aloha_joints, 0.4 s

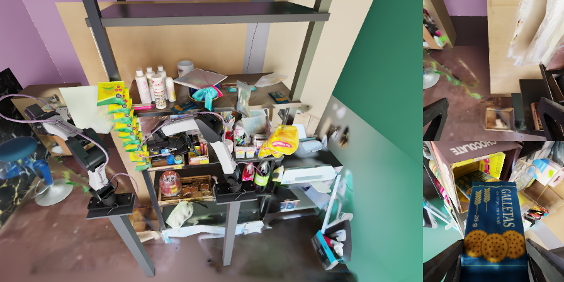R joints 68 112 88 -93 46 -8, 215 -92 562, 55 -55 -63, 81 16 57, 59. L joints 50 67 68 -49 41 34, 273 470 692, 83 -2 -56, -1 -100 3, 90. Camera -606 -110 1281, 75 -10 -65, -13 -99 0
[0.879, 1.173, 1.195, -0.858, 0.710, 0.588, 1.00, 1.194, 1.948, 1.538, -1.616, 0.798, -0.148, 0.66]

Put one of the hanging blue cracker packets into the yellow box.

[0.879, 1.173, 1.195, -0.858, 0.710, 0.588, 1.00, 1.128, 2.057, 1.619, -1.602, 0.710, -0.281, 0.65]
